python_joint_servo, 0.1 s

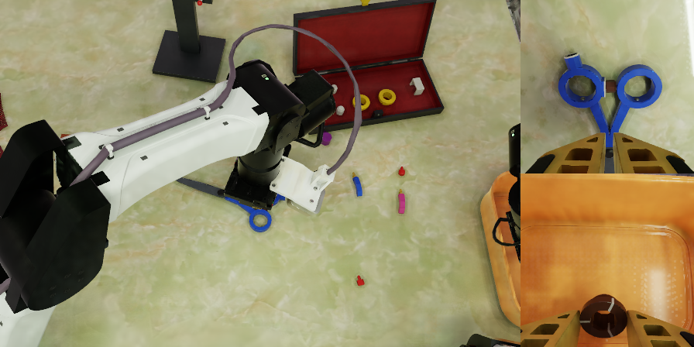R joints -11 75 41 -53 31 78, 181 -430 75, -5 -53 -85, -100 2 5, 30. L joints -51 126 104 -68 -1 60, 272 -18 57, 0 1 -100, -94 34 0, 6. Camera 2 3 707, 42 -4 -91, -2 -100 4
right.servo_j([-0.194, 1.310, 0.722, -0.921, 0.549, 1.355])
right.gripper.move(0.030)
left.servo_j([-0.898, 2.194, 1.813, -1.191, -0.012, 1.042])
left.gripper.move(0.006)

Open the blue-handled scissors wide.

right.servo_j([-0.200, 1.290, 0.691, -0.848, 0.591, 1.354])
right.gripper.move(0.000)
left.servo_j([-0.898, 2.196, 1.817, -1.192, -0.007, 1.050])
left.gripper.move(0.004)
